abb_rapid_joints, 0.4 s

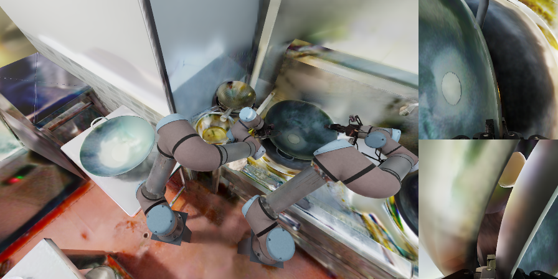R joints 39 -44 62 -90 -35 -64, 728 -608 162, 54 65 -54, -27 74 62, 8. L joints 46 -59 94 -163 -103 -66, 608 -233 158, 28 -57 -77, -21 74 -63, 7. Camera -82 24 1027, 55 10 -83, 18 -98 0
T_ROB_R: MoveAbsJ [38.8,-43.7,61.8,-89.6,-35.0,-64.1], vmax, fine, tool0;
T_ROB_R: g_MoveTo 8.0;
T_ROB_L: MoveAbsJ [45.8,-58.6,94.0,-163.1,-102.8,-66.5], vmax, fine, tool0;
T_ROB_L: g_MoveTo 7.4;

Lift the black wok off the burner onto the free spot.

T_ROB_R: MoveAbsJ [38.8,-42.3,59.8,-88.7,-35.1,-64.3], vmax, fine, tool0;
T_ROB_R: g_MoveTo 12.8;
T_ROB_L: MoveAbsJ [46.0,-59.5,95.5,-163.6,-102.9,-66.3], vmax, fine, tool0;
T_ROB_L: g_MoveTo 21.3;
